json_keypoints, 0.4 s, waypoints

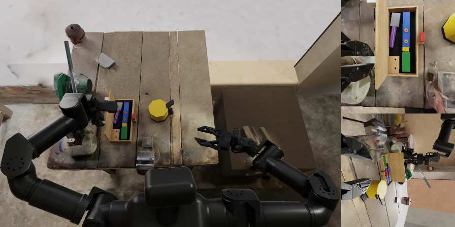R 360 -150 232, 33 91 -24, 94 -34 0, 45. L 445 352 196, 0 -1 -100, -100 0 0, 16. Camera 17 -13 1265, 41 0 -91, -1 -100 0
{"right": {"points": [319.9, -259.2, 261.2, 329.3, -138.7, 232.2, 390.4, -161.0, 232.2]}, "left": {"points": [444.5, 352.2, 315.8, 426.9, 351.6, 195.7, 463.2, 351.4, 195.9]}}

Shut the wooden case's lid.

{"right": {"points": [320.0, -259.2, 261.3, 329.1, -138.5, 232.4, 390.7, -161.0, 232.5]}, "left": {"points": [444.2, 293.0, 310.4, 429.5, 298.1, 190.5, 459.2, 297.6, 190.5]}}
